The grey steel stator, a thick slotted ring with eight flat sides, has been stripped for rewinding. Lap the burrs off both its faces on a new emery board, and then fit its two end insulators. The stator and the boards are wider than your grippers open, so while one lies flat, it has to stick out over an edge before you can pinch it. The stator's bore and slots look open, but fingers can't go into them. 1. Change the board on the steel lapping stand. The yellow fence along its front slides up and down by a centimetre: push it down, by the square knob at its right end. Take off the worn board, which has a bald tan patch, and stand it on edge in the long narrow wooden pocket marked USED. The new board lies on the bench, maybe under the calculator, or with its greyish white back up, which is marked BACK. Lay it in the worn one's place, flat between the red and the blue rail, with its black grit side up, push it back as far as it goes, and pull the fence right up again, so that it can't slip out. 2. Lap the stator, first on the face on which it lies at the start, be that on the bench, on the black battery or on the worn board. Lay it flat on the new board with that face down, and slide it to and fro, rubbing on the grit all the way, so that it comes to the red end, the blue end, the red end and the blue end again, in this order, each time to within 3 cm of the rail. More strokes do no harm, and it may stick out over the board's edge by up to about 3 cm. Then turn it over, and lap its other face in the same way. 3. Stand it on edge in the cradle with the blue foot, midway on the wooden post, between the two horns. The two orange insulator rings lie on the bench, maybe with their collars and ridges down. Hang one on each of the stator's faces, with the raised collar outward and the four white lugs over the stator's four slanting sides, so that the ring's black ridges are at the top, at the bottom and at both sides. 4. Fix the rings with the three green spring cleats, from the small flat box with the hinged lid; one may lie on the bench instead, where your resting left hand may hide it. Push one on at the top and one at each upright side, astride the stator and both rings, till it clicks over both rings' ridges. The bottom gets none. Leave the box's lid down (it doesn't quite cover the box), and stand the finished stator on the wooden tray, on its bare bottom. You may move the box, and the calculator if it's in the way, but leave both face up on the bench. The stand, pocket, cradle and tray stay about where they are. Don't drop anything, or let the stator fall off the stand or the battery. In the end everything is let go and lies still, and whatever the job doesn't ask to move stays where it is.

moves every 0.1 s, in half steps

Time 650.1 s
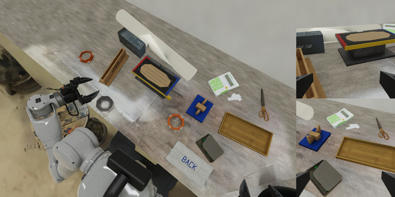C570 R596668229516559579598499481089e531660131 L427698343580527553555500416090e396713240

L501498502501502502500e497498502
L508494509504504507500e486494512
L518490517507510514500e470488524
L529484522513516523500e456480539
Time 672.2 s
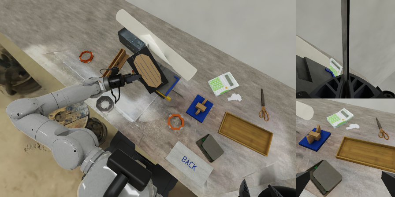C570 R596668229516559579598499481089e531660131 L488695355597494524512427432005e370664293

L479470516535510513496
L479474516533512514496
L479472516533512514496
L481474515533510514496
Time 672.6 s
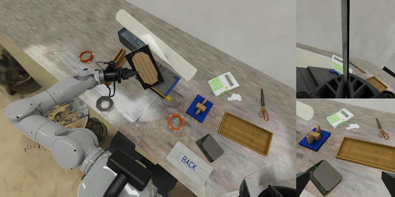C570 R596668229516559579598499481089e531660131 L484690358599500514512447416005e369665292

L483470514535510513496
L481474515533510514496
L482474517534510516496
L483474514534510516496
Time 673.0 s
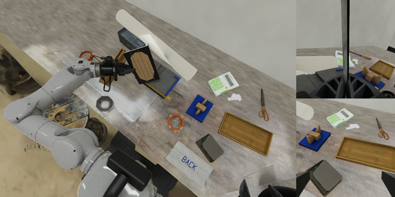C570 R596668229516559579598499481089e531660131 L481686360599508507509470405005e369664292

L484474513534510516496
L483478514534508516496
L484480515534508516496
L486480514534510516496
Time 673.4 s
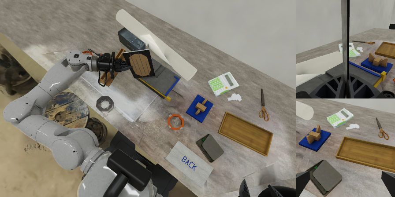C570 R596668229516559579598499481089e531660131 L477683362598519504505495400005e370664293

L486480514534510516496
L486482514533510517496
L486486514533510517496
L487486516533510517496
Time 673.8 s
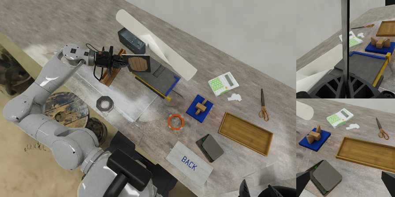C570 R596668229516559579598499481089e531660131 L474681365595532502495522403005e370662295

L486488514533510517496
L487488516534510518496
L487490516534510518496
L487488516533510517496
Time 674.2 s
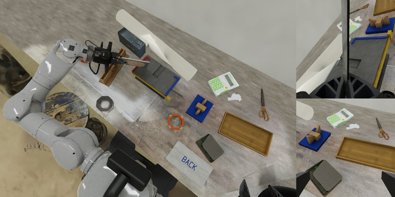C570 R596668229516559579598499481089e531660131 L471681367590543504484541410005e371661297

L485490517531510518496
L485492517529512519496
L487492516530512521496
L485494517530512521496
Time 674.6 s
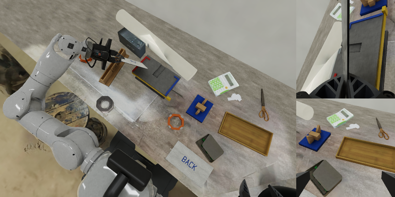C570 R596668229516559579598499481089e531660131 L468681370583555507470556422005e372659299

L487494516529514519496
L485496517528514520496
L485496517529514522496
L484496515529516522496
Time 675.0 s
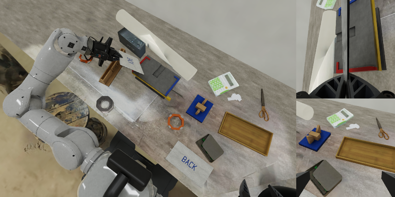C570 R596668229516559579598499481089e531660131 L464682374574566512451565442005e374656301

L484498515527516523496
L483500518525516524496
L482500517524516525496
L481502518523516523496
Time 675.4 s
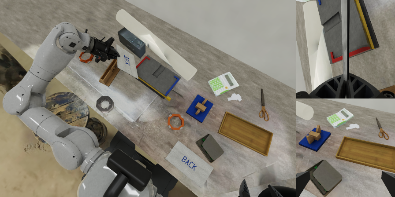C570 R596668229516559579598499481089e531660131 L460683376564575515435564458005e375654303

L481502518523518523496
L481504518519518526496
L481504518519518526496
L481506518518518524496
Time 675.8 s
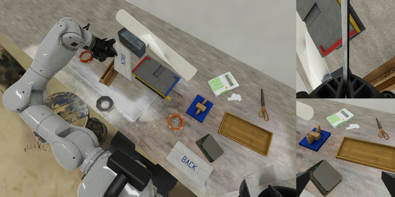C570 R596668229516559579598499481089e531660131 L456684379552583519420555478005e377651305

L481508518515516523496
L479510519515516523496
L479510519515518523496
L479510516513518523496
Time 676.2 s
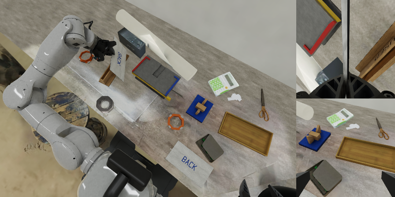C570 R596668229516559579598499481089e531660131 L451687383540589523410542495005e378648307

L481508515512518521496
L488506510509512513496
L488506510508510512496
L488508510507514514496
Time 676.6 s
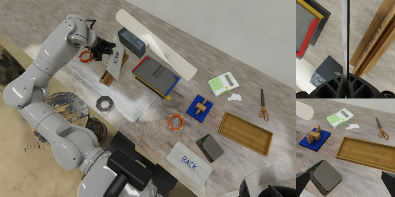C570 R596668229516559579598499481089e531660131 L448689385531591526405530509005e380647308

L489508509506514513496
L491508511506514513496
L489508509506514513496
L489506509505514511496
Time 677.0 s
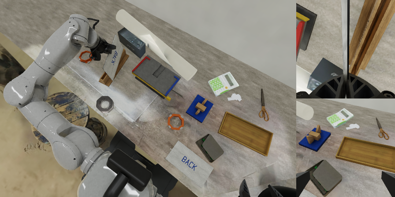C570 R596668229516559579598499481089e531660131 L446690387526593527404521520005e381646309

L491506508504512509496
L491504508506510508496
L494500506506512508496
L496492508504514507496e523366473
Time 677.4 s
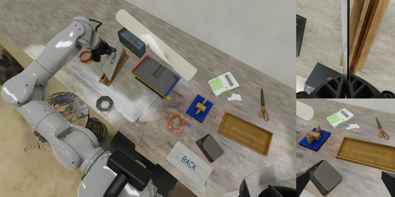C570 R596668229516559579598499481089e531660131 L445694387522594527405514528005e381640308

L491482511506514506496e530360473
L471478517508508509496e527388472
L464480519507504510496e520432480
L485488510504504507496
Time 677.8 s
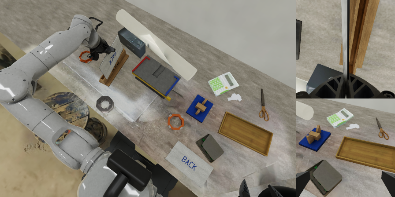C570 R596668229516559579598499481089e531660131 L443693389520594528407510535005e386623305

L491496508503504505496
L494500506503508505496
L493500507504508507496
L491500508504506507496
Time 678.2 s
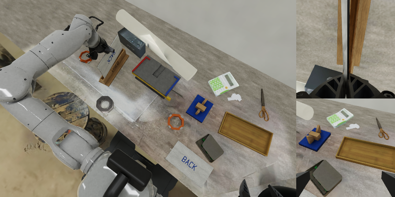C570 R596668229516559579598499481089e531660131 L442693390518594529409505540005e387620305

L494500506503508505496
L492500506503508505496e514478496
L490500507504508507496
L493498507503504505496
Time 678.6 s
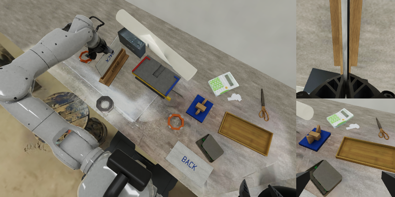C570 R596668229516559579598499481089e531660131 L440693391515594530411500546005e389618304

L501496504e512484497
L502498503e511484498
L496496505
L498498504
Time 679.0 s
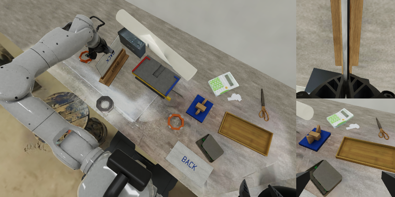C570 R596668229516559579598499481089e531660131 L441693391516594530411501546005e390616304

L498498504
L498498504
L498498504
L498498504
L498504504
L499508503
L500518500
L500524500e523474499
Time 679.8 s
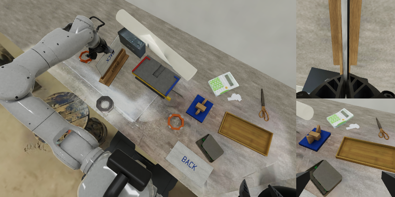C570 R596668229516559579598499481089e531660131 L441695392516594531411501545005e391616304

L501530497e532466498
L495528496
L498520494
L502518496e522482500
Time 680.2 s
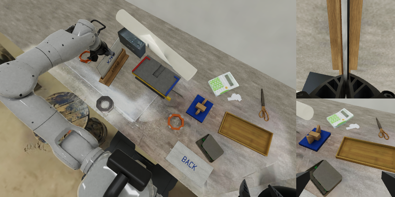C570 R596668229516559579598499481089e531660131 L440699392515594530411500545005e394613305

L502518499e527478501
L497520495
L499518496
L502518496
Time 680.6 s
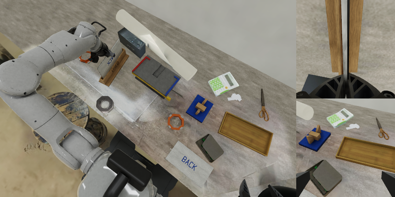C570 R596668229516559579598499481089e531660131 L440702392516594531411500546005e398610305

L502518496e521486503
L502516496e526482502
L499512496
L501512497
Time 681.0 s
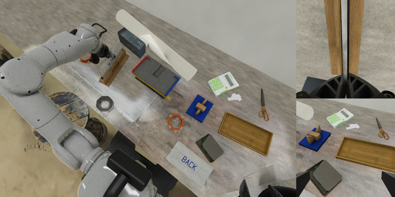C570 R596668229516559579598499481089e531660131 L440705392515594531411500546005e401608306

L502512496
L502512496
L502512496e516492502
L501512497e518490502
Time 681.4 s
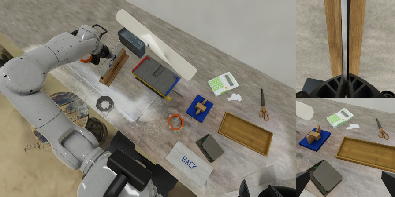C570 R596668229516559579598499481089e531660131 L440707392516594531411500545005e402608306

L499508496
L502508496
L502508496
L502510496
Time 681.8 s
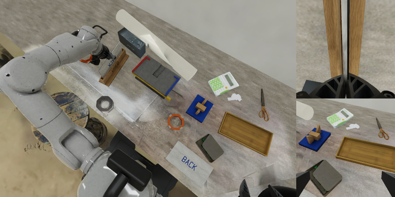C570 R596668229516559579598499481089e531660131 L440708392515594531411500546005e403608307

L502510496
L501512497
L501510497e511496502
L502510499e511496502
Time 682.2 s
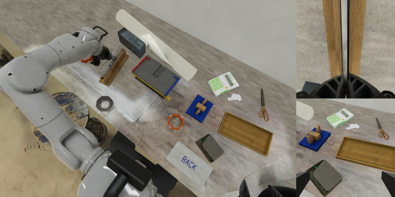C570 R596668229516559579598499481089e531660131 L440709392516594531411500546005e404608307

L502506496
L502504496
hold
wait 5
L500500500500502500520
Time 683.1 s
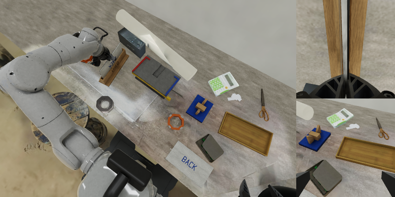C570 R596668229516559579598499481089e531660131 L440710391516594530411500546007e405608307

L500500500500502500520
L500498500500500500515
hold
L498458497
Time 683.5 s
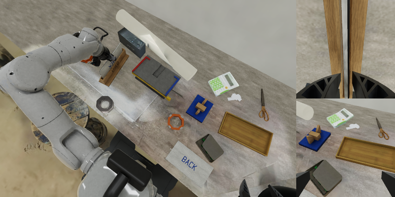C570 R596668229516559579598499481089e531660131 L440710391516594530411500546024e405608307

L496418493
L501434502
L499474506
hold
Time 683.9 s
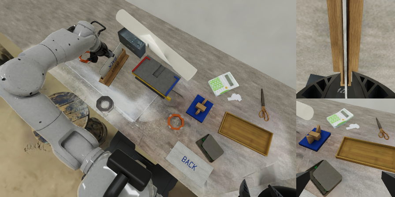C570 R596668229516559579598499481089e531660131 L440700391515594530411500546024e404604303

Le508494497
R501502504500498500500e506500501
R498506518499492496500e517500503 Le496504501
R496512538499482491500e534502508 Le491506501
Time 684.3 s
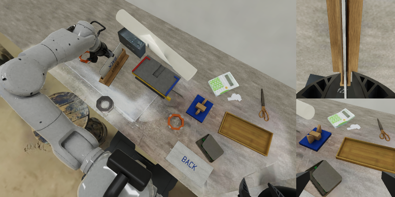C570 R596669231514559580599497485089e534660132 L440700391516594530411500546024e405603303

R491518559499470488500e555502514
R483524576498462487500e570500523
R475532589496454483500e583500531
R460540599496446479500e592498542
